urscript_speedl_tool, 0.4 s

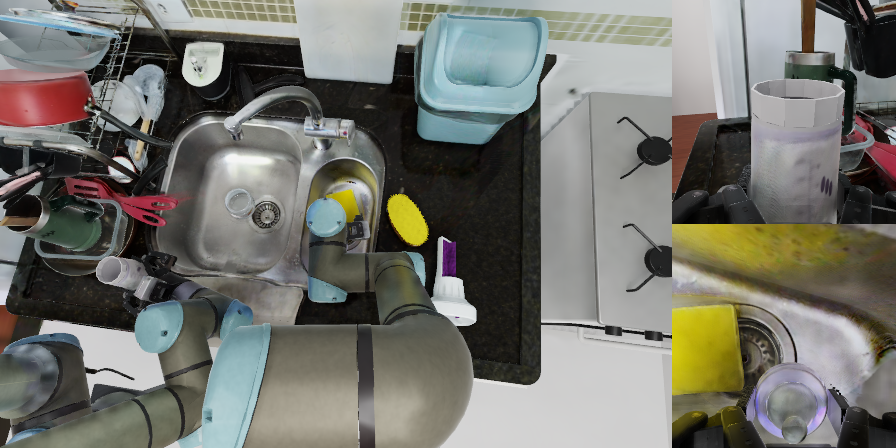R -64 990 188, 0 100 1, 13 0 -99, 61. L -504 790 96, -89 30 35, 36 0 93, 63. Camera 887, -6 97 24, 100 6 0

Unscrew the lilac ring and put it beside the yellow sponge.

speedl(in_tool([0.000, 0.001, 0.047, 0.00, 0.00, 0.00]), a=5) # right
rq_move(195) # right
speedl(in_tool([-0.047, 0.001, 0.013, 0.00, 0.00, 0.00]), a=5) # left
rq_move(186) # left
